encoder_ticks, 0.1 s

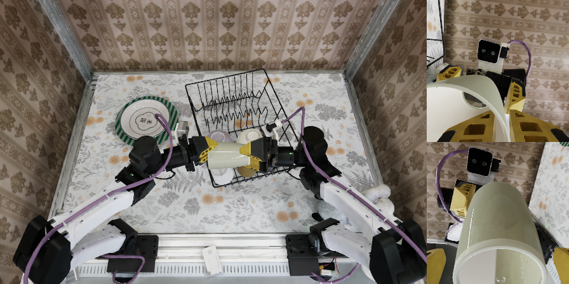R joints 22 60 30 22 -64 72, 200 -59 265, 6 99 -8, 16 -9 -98, 88. L joints -36 59 30 29 36 -97, 215 26 295, 30 -95 1, 12 4 99, 6. Camera -164 24 992, 49 0 -87, 0 -100 0
2300,2730,2387,2294,1322,2867,88,1636,2717,2392,2384,2458,946,6

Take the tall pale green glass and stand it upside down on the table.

2226,2692,2404,2111,1250,2841,86,1709,2655,2375,2270,2521,1032,0
